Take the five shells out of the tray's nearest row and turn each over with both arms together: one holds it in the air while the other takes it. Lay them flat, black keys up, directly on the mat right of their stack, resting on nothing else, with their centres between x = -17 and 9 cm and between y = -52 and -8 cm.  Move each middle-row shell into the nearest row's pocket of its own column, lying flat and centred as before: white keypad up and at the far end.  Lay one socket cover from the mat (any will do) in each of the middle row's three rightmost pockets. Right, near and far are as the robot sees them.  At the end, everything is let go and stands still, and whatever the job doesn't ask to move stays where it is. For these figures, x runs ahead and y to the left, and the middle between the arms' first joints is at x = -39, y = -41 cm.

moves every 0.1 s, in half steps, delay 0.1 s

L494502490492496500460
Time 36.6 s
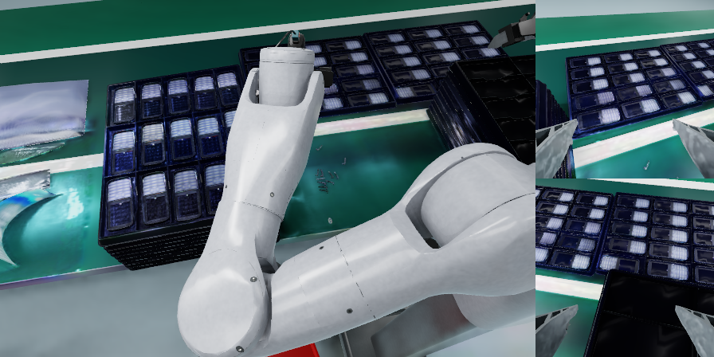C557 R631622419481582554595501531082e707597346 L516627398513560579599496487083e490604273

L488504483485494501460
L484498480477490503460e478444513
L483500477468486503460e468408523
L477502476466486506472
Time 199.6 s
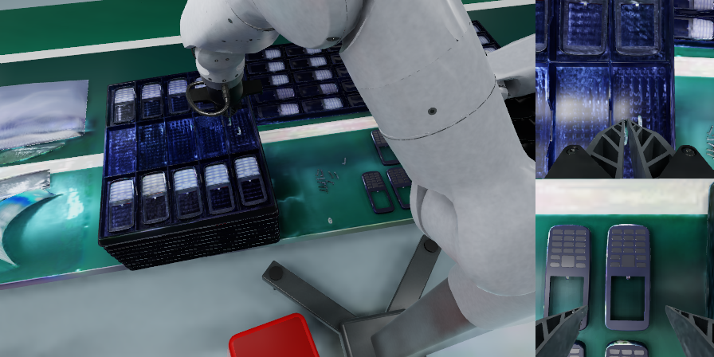C557 R598679397496597525599500516065e669578374 L477644383495597525598500520002e511530317

L448518487
L457526490
L475530494
L488528497
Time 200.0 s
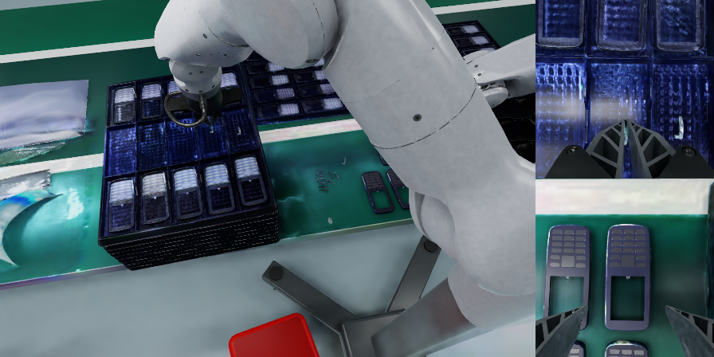C557 R598679397496597525599500516065e669578374 L468647381495597525598500520002e507534317

L496522499
L496514501
L496506501500500500514
L495502503502500500510
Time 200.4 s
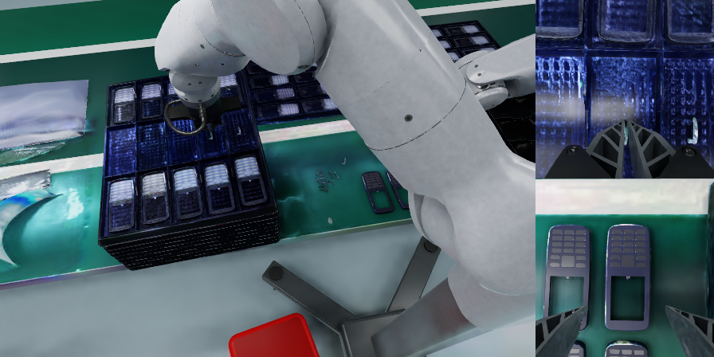C557 R598679397496597525599500516065e669578374 L467651380495597525598500520004e506537318

L495500503502500500506
hold
L498494500
L498488500
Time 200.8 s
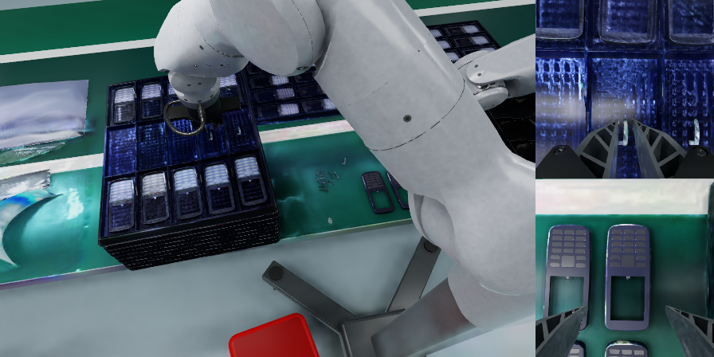C557 R598679397496597525599500516065e669578374 L467652380495597525598500520012e506537318

L498476501
L498468501
L498468501
L498474501
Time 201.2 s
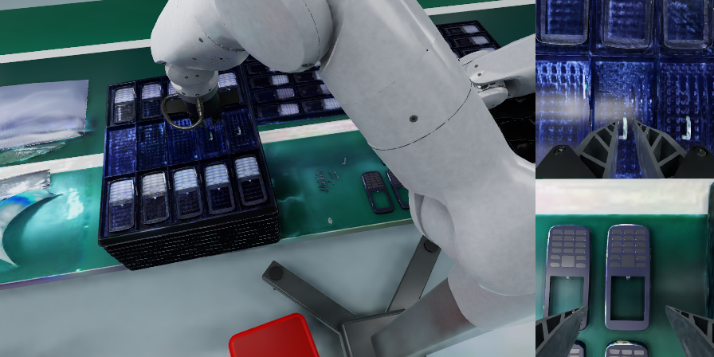C557 R598679397496597525599500516065e669578374 L467647380495597525598500520012e507535317

L500486500
L500494500
hold
hold
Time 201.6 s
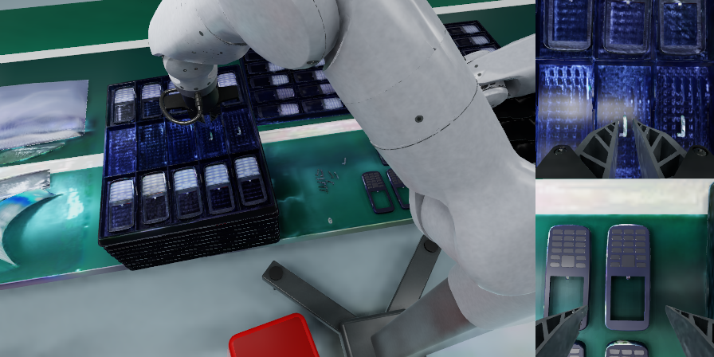C557 R598679397496597525599500516065e669578374 L467645381495597525598500520012e508533316

L512498501
L524498502
L546496505
L562492507
L570492507
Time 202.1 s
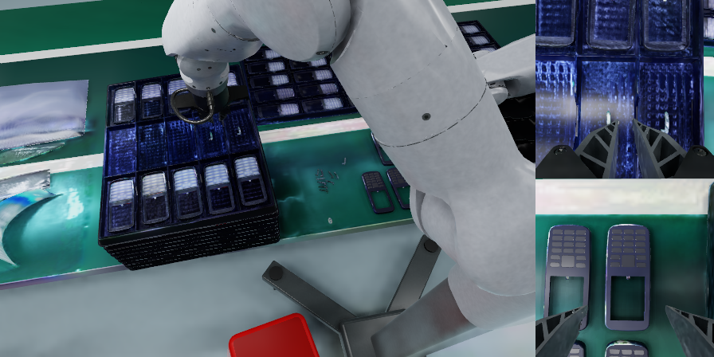C557 R598679397496597525599500516065e669578374 L475644381495597525598500521012e511530316

L570492507
L570494507498504500500
L570496509496510499500
L568500506494512501500
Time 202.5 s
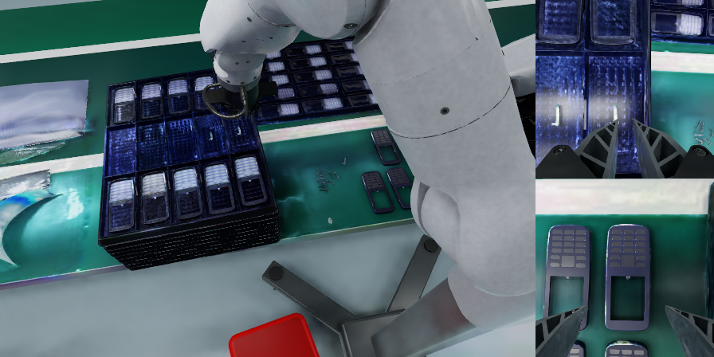C557 R598679397496597525599500516065e669578374 L490643382496597524598500517012e516526317

L568504506494514501500
L568510506494516501500
L567516504494514501500
L567522504492514500500
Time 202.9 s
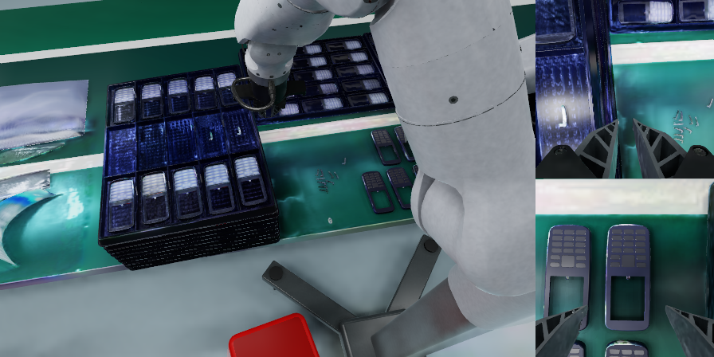C557 R598679397496597525599500516065e669578374 L503645384498598520600501508012e521525320

L567526504492514500500
L563532503494514501500
L561536502494516501500
L559540502492514500500
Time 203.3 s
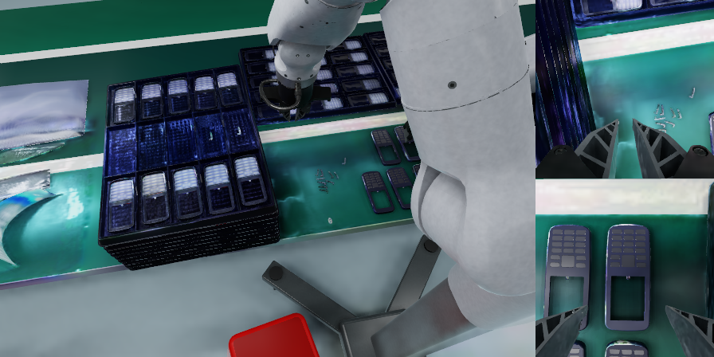C557 R598679397496597525599500516065e669578374 L515650385499599516600501498012e525526325

L557542503492514500500
L553546502494514501500
L550548504494514501500
L550550504494514501500
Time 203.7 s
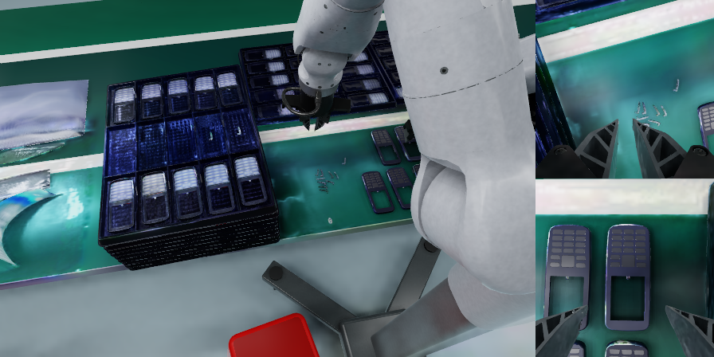C557 R598679397496597525599500516065e669578374 L528660385501600510599501487012e529531334

L548550505494514501500
L549550503494514499500
L548550505494514499500
L548548505496508501500
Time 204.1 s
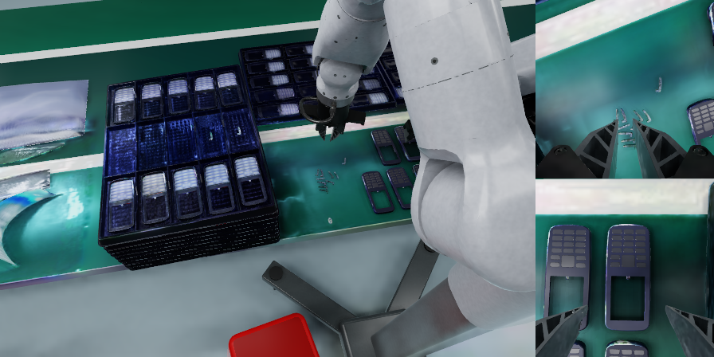C557 R598679397496597525599500516065e669578374 L538669385502600505597499477012e533537342

L546546505
L528528503
L522524503
L525526506
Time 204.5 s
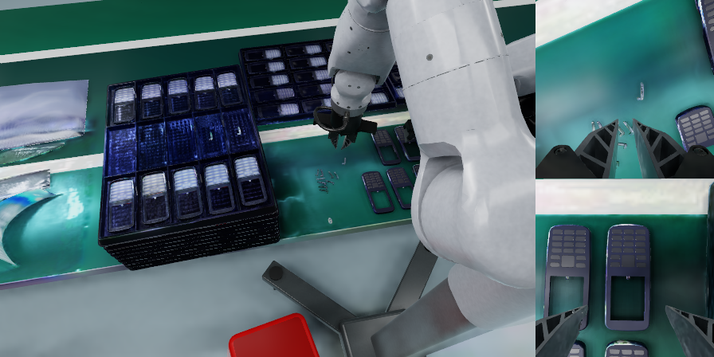C557 R598679397496597525599500516065e669578374 L544676386501600505597500476012e536542347

L520520503
L516516504
L515518506
L512514501
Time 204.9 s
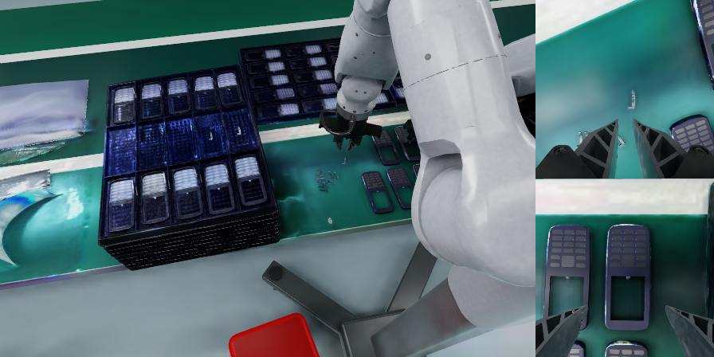C557 R598679397496597525599500516065e669578374 L548679386501600505597500476012e538545349

L508512502
L509512504
L507510504
L505508503
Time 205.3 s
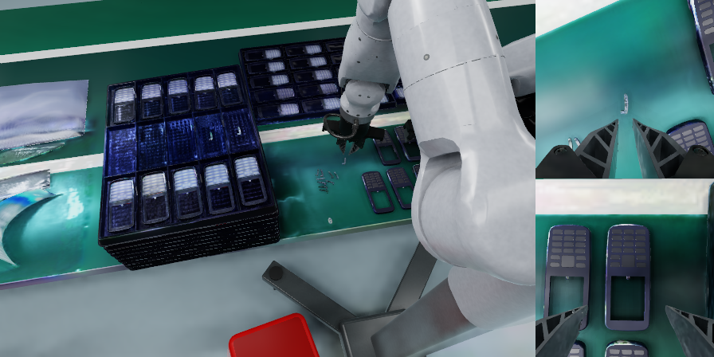C557 R598679397496597525599500516065e669578374 L550682386501600504597500475012e539547351

L503510503
L503510503
L501512502
L501512502
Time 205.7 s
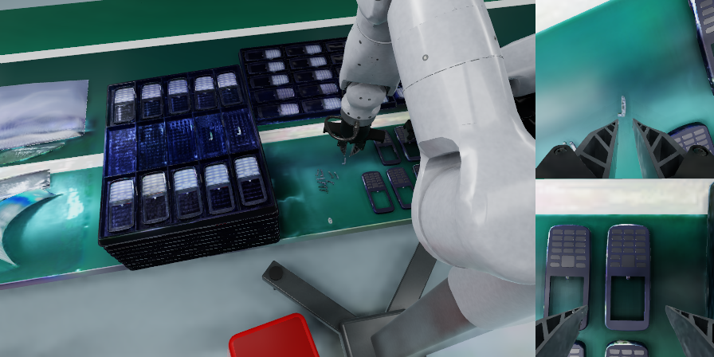C557 R598679397496597525599500516065e669578374 L551684386501600504597500475012e539548352

L501510502
L499506504
L499502504
hold
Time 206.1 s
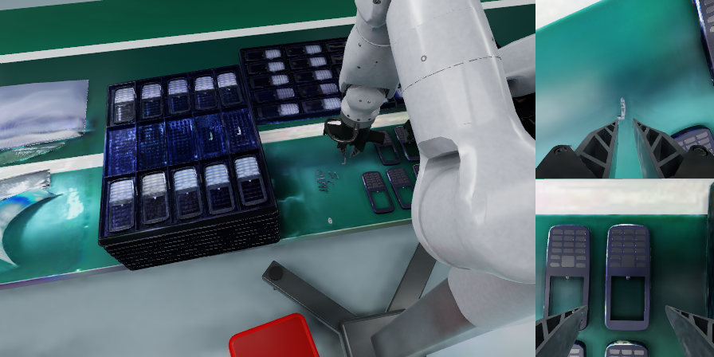C557 R598679397496597525599500516065e669578374 L551685386501600504597500475012e539550352

hold
L501504506
L502506509500494500500
L504508509500492500500
L504508509500494500500
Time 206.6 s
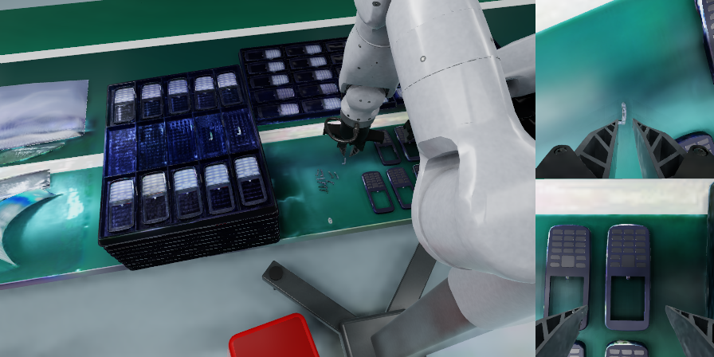C557 R598679397496597525599500516065e669578374 L551686388501600505598500478012e540551353

L502510507500494500500
L502510507
L503512505500496500500
L502512507e485516503
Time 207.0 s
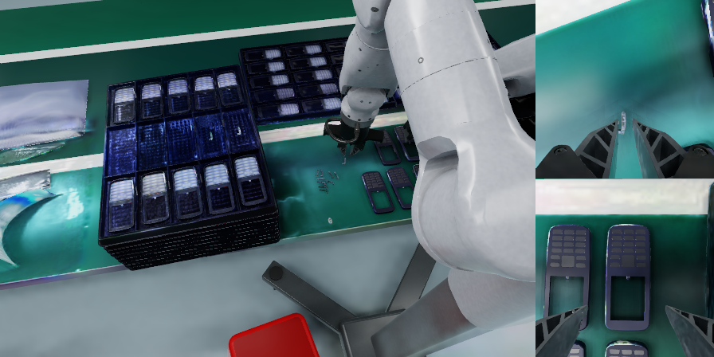C557 R598679397496597525599500516065e669578374 L551688389501600505598500482012e539553354

L503510505e481514502
L501508502
L500510500
L500508500
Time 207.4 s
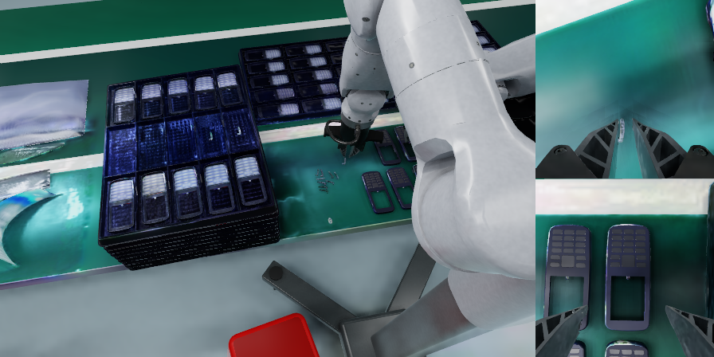C557 R598679397496597525599500516065e669578374 L552690390501600505598500483012e538555354

L500506500
L500504502
L500504502
L500504502
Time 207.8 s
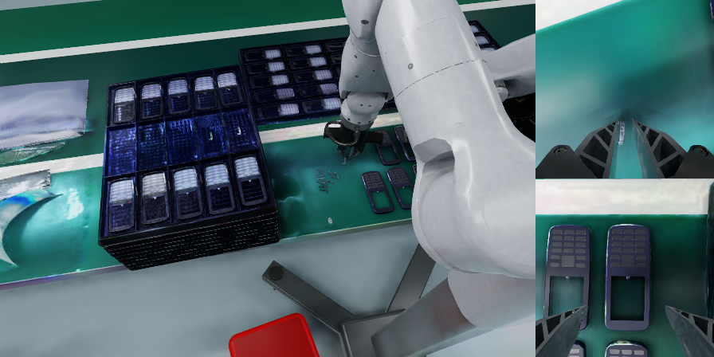C557 R598679397496597525599500516065e669578374 L552691390501600505598500483012e538556354

L500500500
hold
L500498500
hold
L500500498500500500488
L500502498500500500488
hold
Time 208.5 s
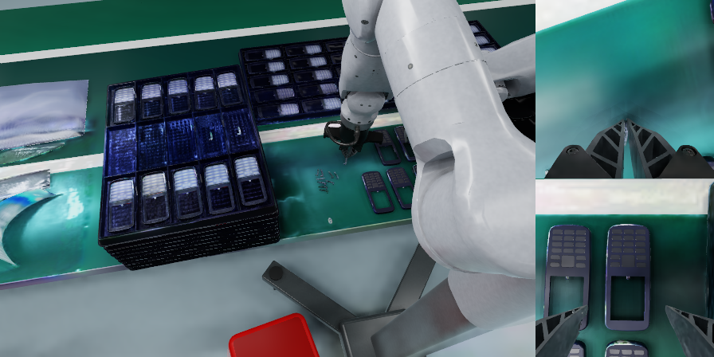C557 R598679397496597525599500516065e669578374 L552691390501600505598500483002e538556354

hold
L499496498
L499490496
L498482491
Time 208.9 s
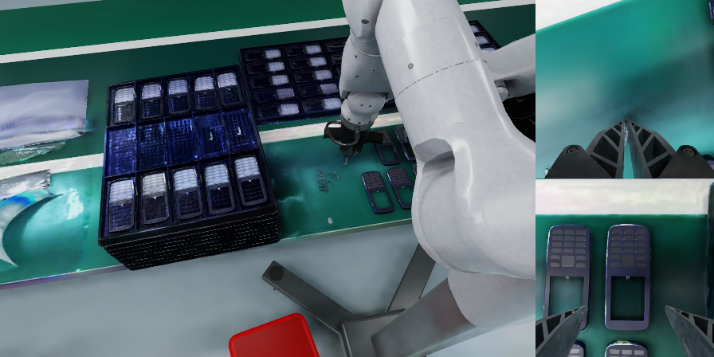C557 R598679397496597525599500516065e669578374 L552690390501600505598500483002e537556354

L497476489e480480487
L497476489e479482487
L500480492
L499490496
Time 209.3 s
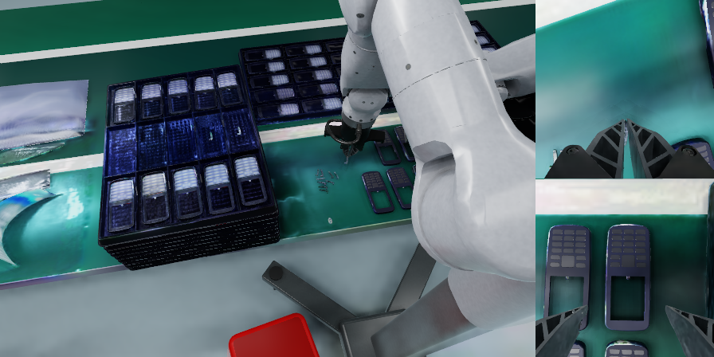C557 R598679397496597525599500516065e669578374 L552686387501600505598500483002e535552352

L498496500
hold
hold
L496486499
L492474498
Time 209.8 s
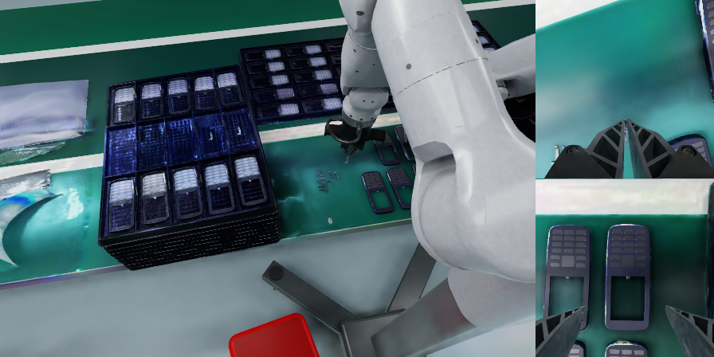C557 R598679397496597525599500516065e669578374 L551684387501600505598500483002e534550350

L467458498
L444446495
L425436496502496500498
L417432494504494499498
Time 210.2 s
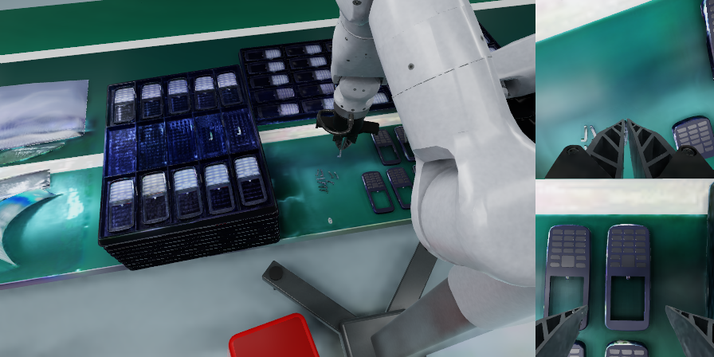C557 R598679397496597525599500516065e669578374 L544676386501600505598500482002e530544346

L413428493506488499498
L413428493508484500498
L417430494508484500498
L419434493508484500498
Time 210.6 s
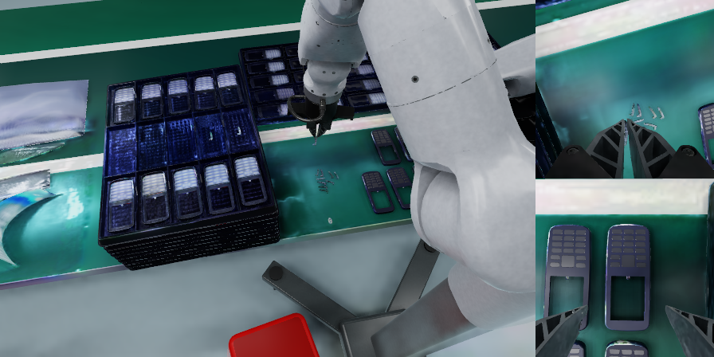C557 R598679397496597525599500516065e669578374 L524660384500600509600501491002e521534332

L429446495508486500498
L439456496506488499498
L442464494506490499498
L437464497506490499498
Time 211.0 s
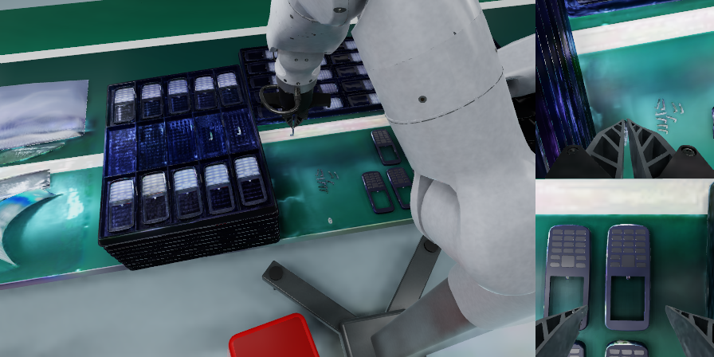C557 R598679397496597525599500516065e669578374 L512652383499599513600501498002e517529323

L435468497506490499498
L433472498508488502498
L432478494506488499498
L432480494506490499498
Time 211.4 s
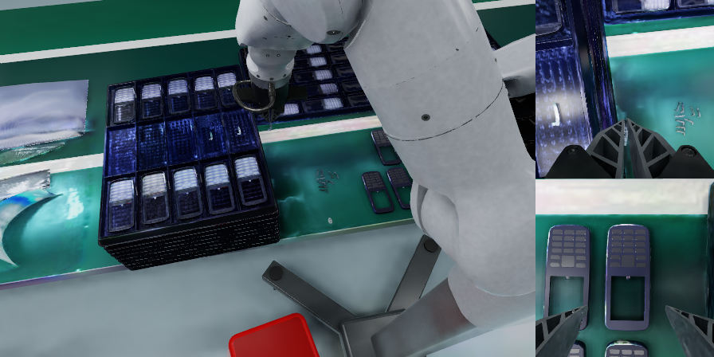C557 R598679397496597525599500516065e669578374 L499646382498598517600501505002e513528316

L427484495506488501498e485504484
L429488495506488499498
L427492495506490499498
L425496494506490501498
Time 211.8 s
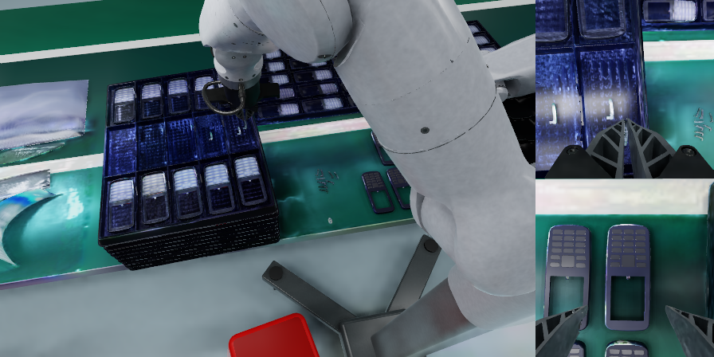C557 R598679397496597525599500516065e669578374 L486643380497598521599500512002e509529312

L427500495506490501498
L427504495506490499498
L428506493504492499498
L428506491502494500498
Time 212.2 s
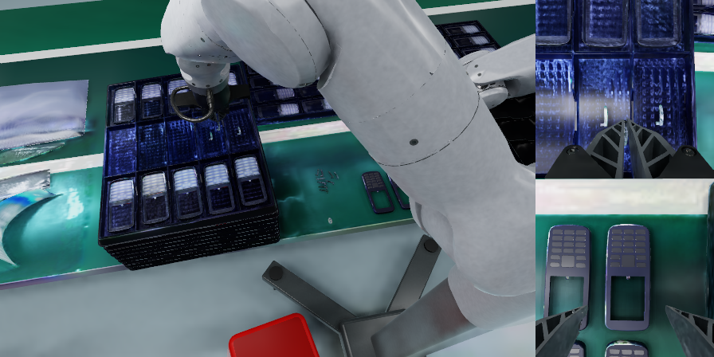C557 R598679397496597525599500516065e669578374 L471643379496597525598500518002e505533310

L430506491
L434506490
L458504494
L466508496
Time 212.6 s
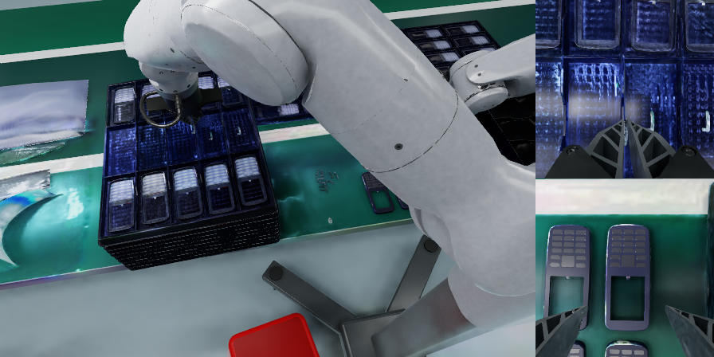C557 R598679397496597525599500516065e669578374 L458644378495597525598500520002e501538311

L466512496
L474510496
L482512498
L484516500
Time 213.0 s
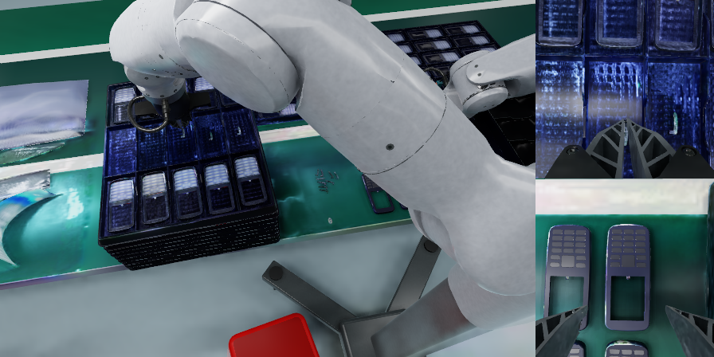C557 R598679397496597525599500516065e669578374 L453646377495597525598500520002e499541312

L488512499
L494512499
L496514501
L494510499
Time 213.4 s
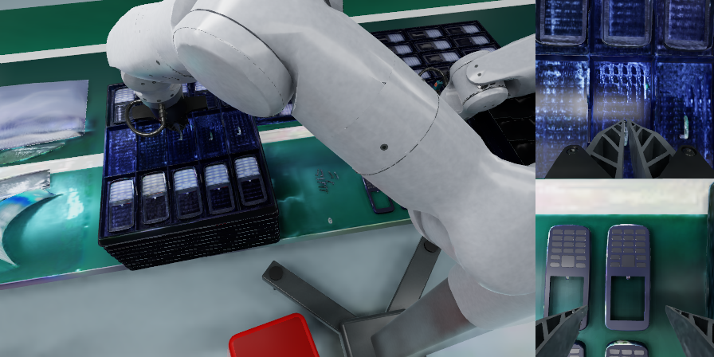C557 R598679397496597525599500516065e669578374 L452649377495597525598500520002e498543313

L496508499
L498510501
L498512500
L498512500
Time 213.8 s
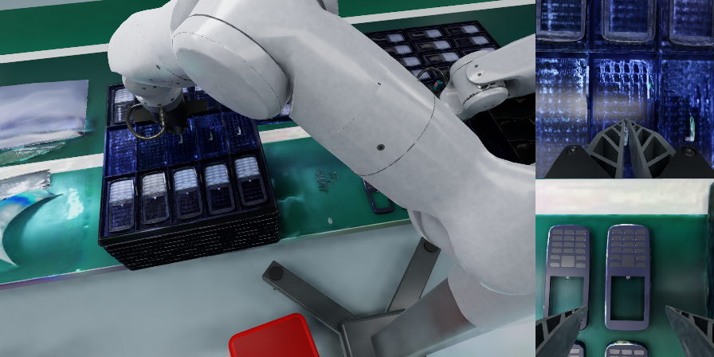C557 R598679397496597525599500516065e669578374 L451650377495597525598500520002e498544313

L498512501
L498506501
hold
hold
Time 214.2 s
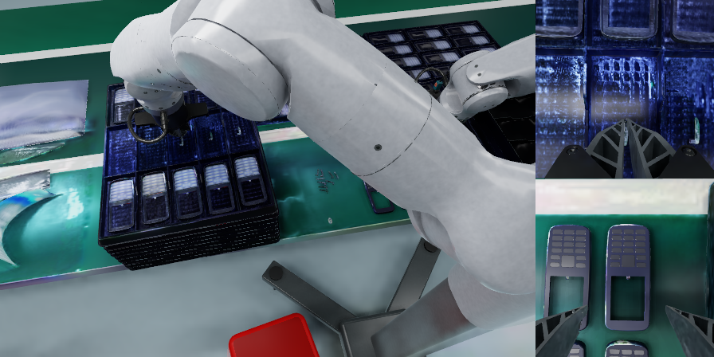C557 R598679397496597525599500516065e669578374 L451652377495597525598500520002e497545314

hold
L498500501500500500514
L498502500500500500510
L500502500500500500506
hold
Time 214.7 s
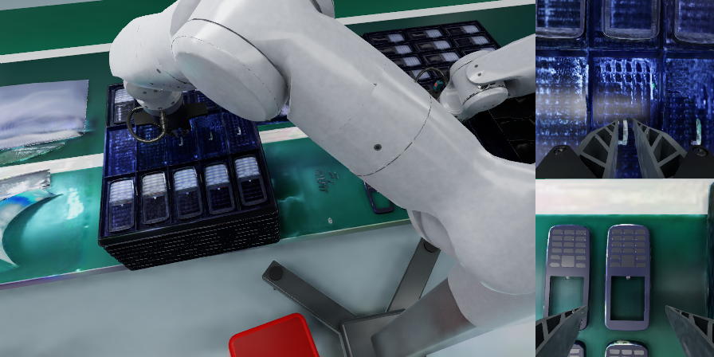C557 R598679397496597525599500516065e669577374 L451652377495597525598500520012e497545314

R500490500 L500490500
R500480500 L500480500
R495458495502500500517 L502456492500500500540
R490440489502500500517 L504440484500500500540
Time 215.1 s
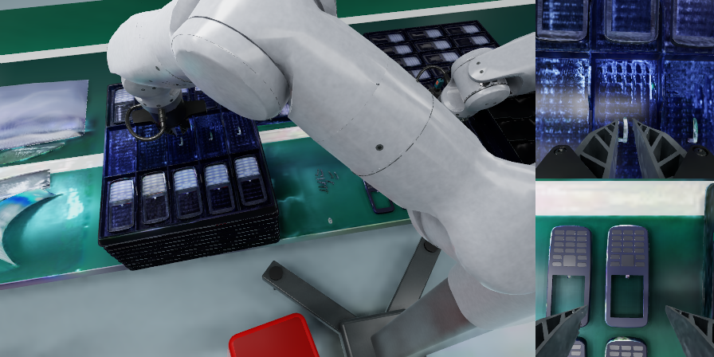C557 R598675396496597525599500516073e669576374 L451648376495597525598500521026e498542311

R476428474502498500509e507484498 L506428466502500500540
R466422461e498488500 L508424449500500500538
R457426448 L511424439500500500525
R457426448 L511422439501500502510
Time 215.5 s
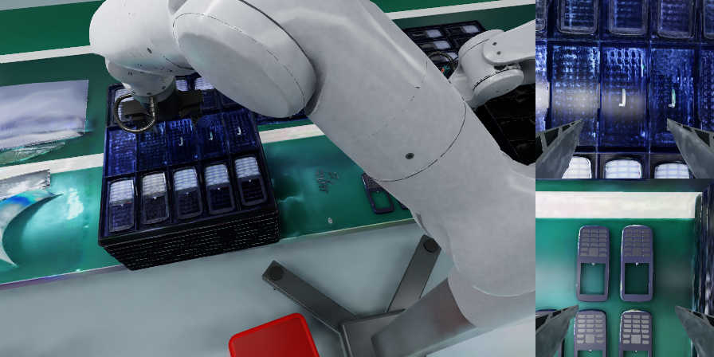C557 R593661389497597525599499516081e669572374 L453634367495597525598499521081e503533303

R461432456 L509432445
R466442463 L507442452
R477460474e485496503 L506462466
R483474484e491504502 L503474478
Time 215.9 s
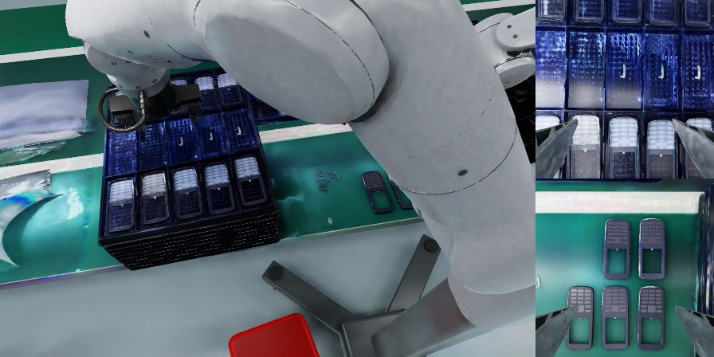C557 R587650382496597526599499516081e665568374 L454623358495597526598500521082e508526295

R490490489 L503488488
R495498495 L501494496
L501500496
hold
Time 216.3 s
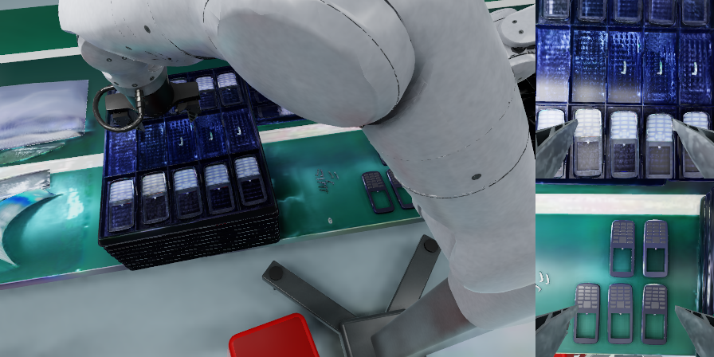C557 R585648380496596526599500517081e664568375 L454621356494596526598500521082e509525293

hold
hold
hold
hold
